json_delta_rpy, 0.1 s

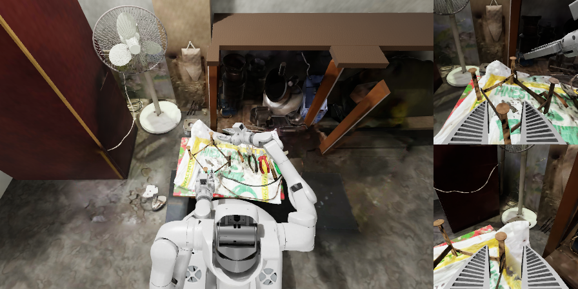R 680 56 180, 49 72 -49, 82 -57 0, 55. L 415 140 189, 89 4 -45, 5 -100 0, 56. Camera -186 40 1323, 57 3 -82, 3 -100 -2

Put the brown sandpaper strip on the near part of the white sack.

{"right": {"position": {"x": -7.4, "y": -14.0, "z": -0.7}, "rotation": {"roll": -0.8, "pitch": 0.8, "yaw": -3.4}, "grip": 0.42}, "left": {"position": {"x": -0.8, "y": -0.3, "z": 0.7}, "rotation": {"roll": 0.1, "pitch": 0.1, "yaw": -0.3}, "grip": 0.47}}
